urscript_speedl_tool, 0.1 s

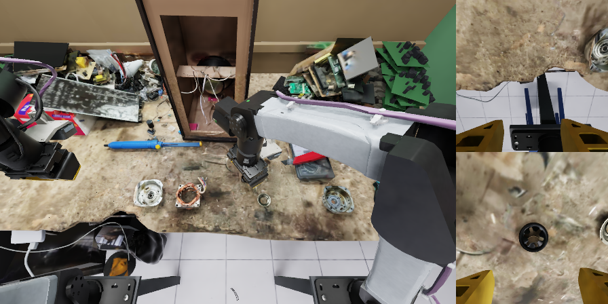R 50 495 240, 1 100 -1, 55 -2 -84, 57. L -365 376 176, 0 100 -1, 100 0 0, 37. Camera 556, 0 85 53, 100 0 0

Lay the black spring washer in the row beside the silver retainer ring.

speedl(in_tool([0.008, -0.001, 0.069, 0.00, 0.00, 0.00]), a=5) # right
rq_move(102) # right
speedl(in_tool([0.000, 0.000, 0.000, 0.00, 0.00, 0.00]), a=5) # left
rq_move(153) # left
